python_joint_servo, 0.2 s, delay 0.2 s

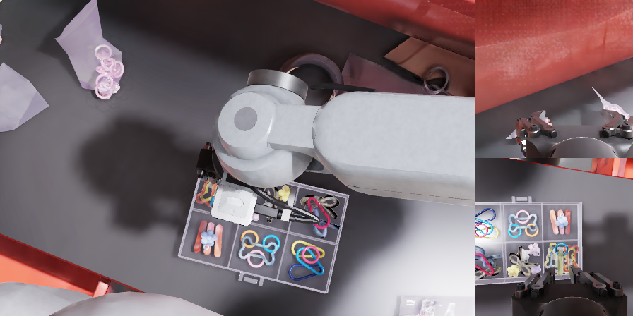R joints 23 74 -88 109 -14 -2 -59, 276 62 53, -2 12 -99, -13 98 12, 24. L joints 97 -67 -89 -116 -5 29 72, 300 454 204, 75 -29 -59, -40 -92 -5, 89. Camera 118 -14 1052, 19 7 -98, 36 -93 0
right.servo_j([0.403, 1.289, -1.544, 1.905, -0.250, -0.040, -1.023])
right.gripper.move(0.024)
left.servo_j([1.688, -1.164, -1.549, -2.024, -0.085, 0.502, 1.252])
left.gripper.move(0.089)

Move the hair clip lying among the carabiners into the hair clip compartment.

right.servo_j([0.374, 1.289, -1.549, 1.899, -0.283, -0.038, -1.022])
right.gripper.move(0.017)
